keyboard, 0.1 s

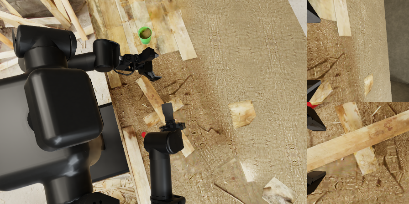R 95 988 76, 10 97 23, 98 -14 17, 83. L 38 912 363, 81 58 11, 12 2 -99, 107. Camera 1064, 0 98 20, 100 0 0

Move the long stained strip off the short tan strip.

R> a3 f4 w5 k3 q3 j1 x5
